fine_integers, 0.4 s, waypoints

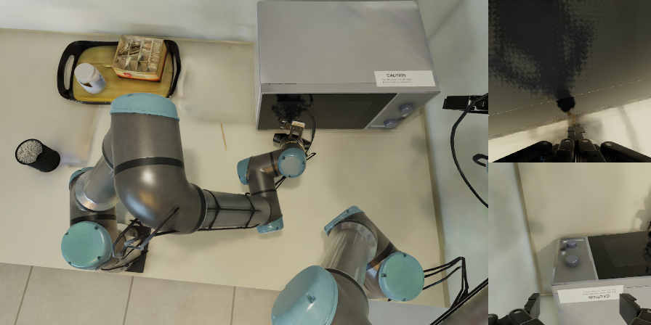R 379 -462 428, 48 0 -88, 0 100 0, 88. L 443 -139 19, 60 -10 -79, -16 -99 0, 3. Camera 11 9 1012, 30 1 -95, 9 -100 1
37857,-46233,42846,-17,26408,14,8759,44260,-13874,1862,29138,-2367,9852,315

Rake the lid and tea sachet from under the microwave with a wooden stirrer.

37858,-46233,42850,-17,26407,13,8760,43686,-15199,1832,27041,-7790,9238,7
